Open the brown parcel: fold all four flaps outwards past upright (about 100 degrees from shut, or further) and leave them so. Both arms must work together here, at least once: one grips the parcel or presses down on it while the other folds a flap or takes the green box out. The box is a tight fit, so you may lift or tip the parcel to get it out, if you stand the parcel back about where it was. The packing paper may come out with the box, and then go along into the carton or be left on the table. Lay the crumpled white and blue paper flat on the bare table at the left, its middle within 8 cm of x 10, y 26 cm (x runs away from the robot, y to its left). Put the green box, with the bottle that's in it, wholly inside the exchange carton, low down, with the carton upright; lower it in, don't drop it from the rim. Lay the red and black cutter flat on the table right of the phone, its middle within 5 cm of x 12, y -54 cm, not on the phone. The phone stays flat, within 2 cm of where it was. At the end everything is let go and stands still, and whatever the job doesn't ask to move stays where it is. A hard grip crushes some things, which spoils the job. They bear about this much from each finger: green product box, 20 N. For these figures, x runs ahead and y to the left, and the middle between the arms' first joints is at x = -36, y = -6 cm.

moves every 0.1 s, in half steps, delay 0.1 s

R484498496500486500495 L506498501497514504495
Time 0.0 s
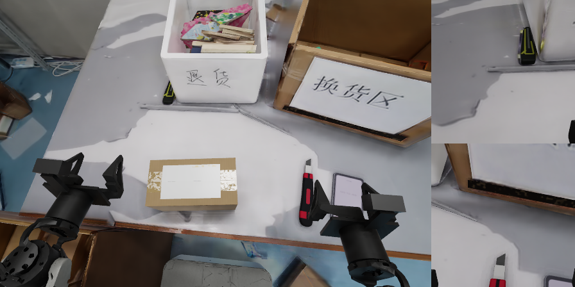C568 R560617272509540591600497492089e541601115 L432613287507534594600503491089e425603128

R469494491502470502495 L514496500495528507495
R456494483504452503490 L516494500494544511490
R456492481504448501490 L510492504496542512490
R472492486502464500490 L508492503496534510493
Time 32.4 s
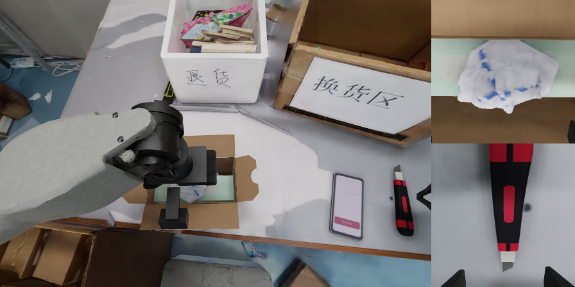C568 R621637267505598520402501519052e644531165 L480617275500600500400500497088e381574233

hold
L496520489
L489540478
L489558478e478486497
L494564487e485482506
L497548508
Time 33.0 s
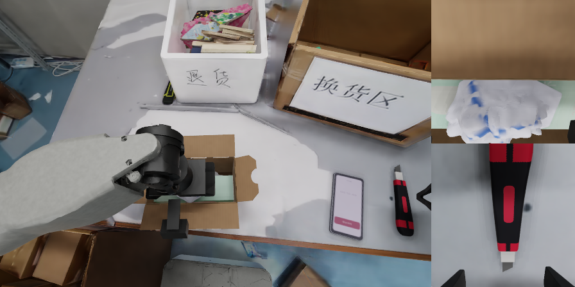C568 R621637267505598520402501519052e644531165 L479627270500600499400500498088e379575231

L499532522
L503518509500502498495
L504508501500502498495e499492508
L502502498500502500494e497490508
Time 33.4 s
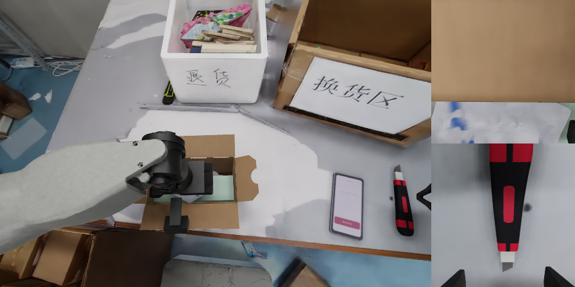C568 R621637267505598520402501519052e644531165 L478633273499600501400499497085e378574231

L504496503500500500494
L501494504500500498495
L502496502500500498494
L500498502500500500494
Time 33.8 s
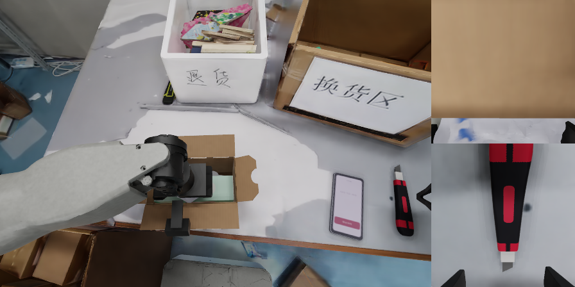C568 R621637267505598520402501519052e644531165 L478633272500600500400500497077e378573232

L500498502500500500494
L502498500500500500494
L502498500500500500494
L502498500500500500495
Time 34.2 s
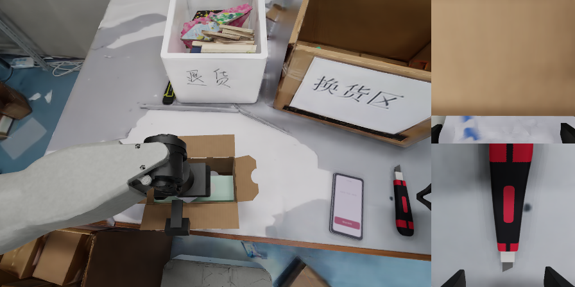C568 R621637267505598520402501519052e644531165 L478633273500600500400500497072e378573232

L502500500500500500507
hold
hold
hold
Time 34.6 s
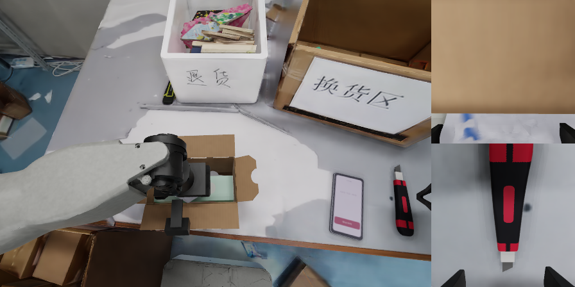C568 R621637267505598520402501519052e644531165 L478633273500600500400500497070e378573232

hold
L500478500
L500454500
L502416502
L501394504e483442542
L499408506e483434546
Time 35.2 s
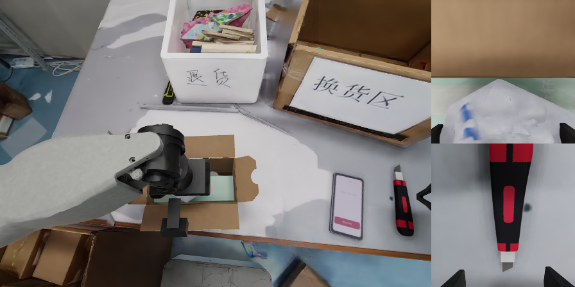C568 R621637267505598520402501519052e644531165 L479623272500600499400500497070e377570235

L495424509e483434542
L494454511
L495484507
L497506495
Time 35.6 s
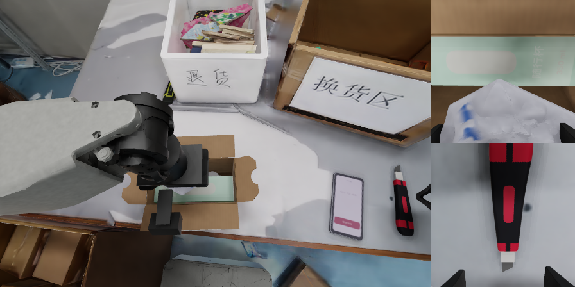C568 R621637267505598520402501519052e644531165 L479610274501600502400501498070e375560241

L497508493
L497506495
L498502498
L498502500
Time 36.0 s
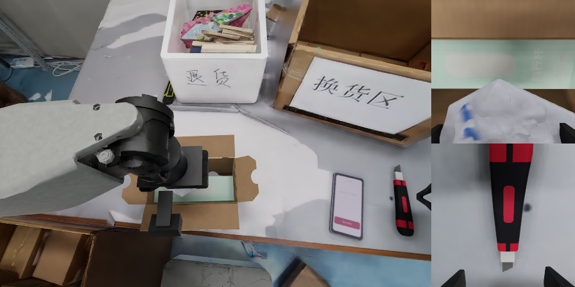C568 R621637267505598520402501519052e644530165 L479610273500600501400500498070e374560241

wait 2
R479474503 L472498508500494500500
R457452505 L447496514500488500500
R408432504495512507506 L407492524500478500500
R381420510492524513506 L384488533500474500500e411436460
R357432506489534521511 L373488535500472500500e408428453
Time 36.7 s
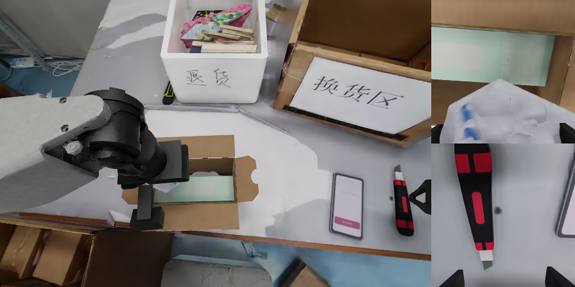C568 R610629266504599514403500526055e644531166 L468610275500600500401500488070e366556236

R348452501486540526508 L367486538502470502500
R343464494484544528513 L368480542504468501500
R347464495484544526509 L371484537502470500500
R349462493482544526513 L379508534502472500500
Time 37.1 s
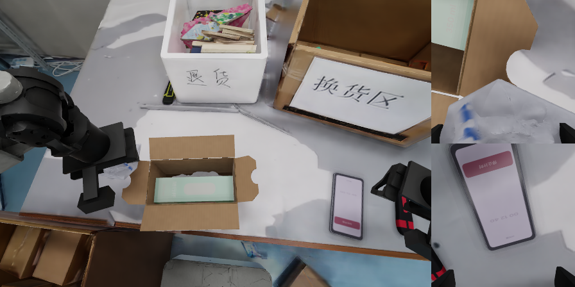C568 R582620264491599504417490554068e641538173 L444608282500600500405500469070e351545226

R349458497482546528509 L384532533500472502500
R347462495482546526512e458582538 L414572521498474502500
R345468492482544526508e450590537 L441602515500478502500
R335478483482544524509 L467622505498484500500
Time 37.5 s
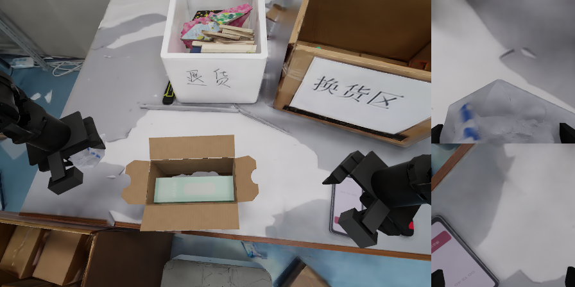C568 R554612265474597498442486580081e635551181 L423615288500600501413501451070e344540217

R335490470481540521506 L482628499496488499500
R394492482488522512500 L496576501498494500500
R397494486490520511500 L497572506500492500500
R375496485489530508500 L494588511502490498500
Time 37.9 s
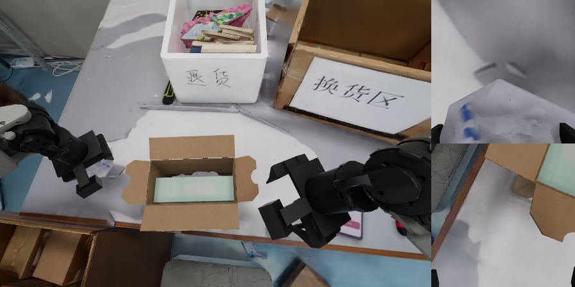C568 R527610260462592496462488592087e625565187 L418636288499600499417498445070e346546216

R345498480486534510500 L492596513502490498500e527552498
R318500470484530512500e380606542 L497588493e525550496
R330510476489530506500e375600537 L508566489
R341522481490532500500e369592534 L512548500
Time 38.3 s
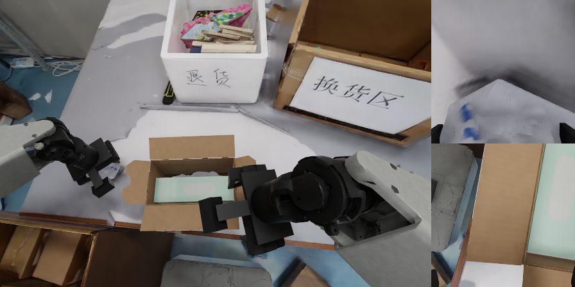C568 R504611257458591496482496598087e610579193 L415652289499600500420499440070e349554215

R367540482493524493500e362598505 L511522506500502498520
R393552484496516489500e355600480 L509506505500500498520
R429540489497510491500e393574473 L508498503500500498513
R455526489496508497500e432546479 L508498503
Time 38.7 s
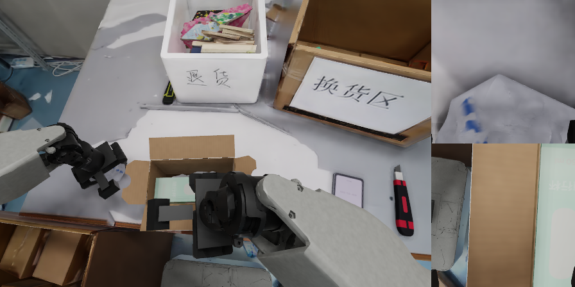C568 R487616255462592499493498600087e593592195 L416657290499600500420499440088e351556216

R477508490 L506498503
R498500500 L508498503
R510500512 L506500503
R505500507 L506500503
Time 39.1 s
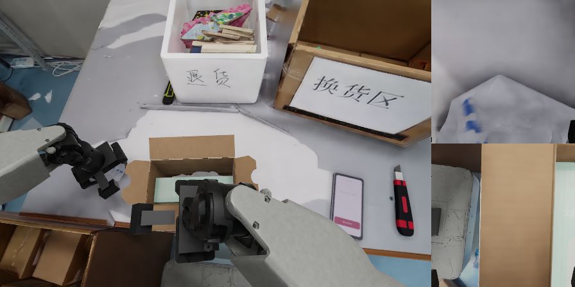C568 R481618253461592497495501600087e585597193 L416657290499600500420500440088e351556216

R503500505 L504498501
R503500505
R504500503
hold
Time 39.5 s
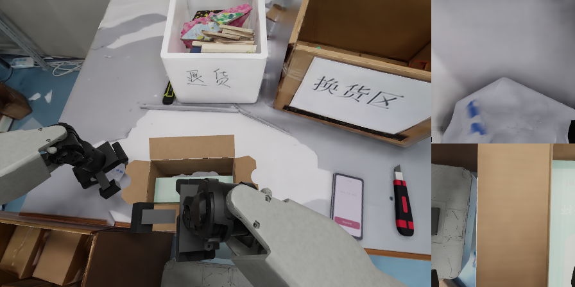C568 R481618253461592498495501600087e585597193 L416657290500600500420500440088e351556216

hold
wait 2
L500470500
L500440500
L498398502
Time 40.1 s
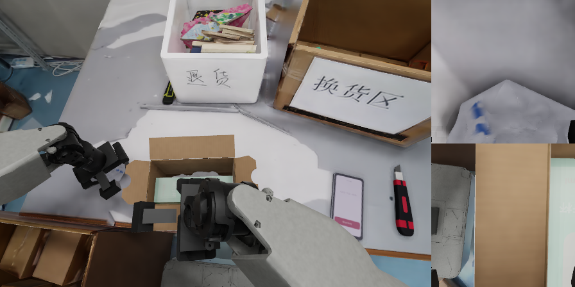C568 R481618254461592498496501600087e585597193 L418654289500600500419500441088e350555216

L488372510
L499370506495484491495
L512380500487470480495
L520410491482462473490
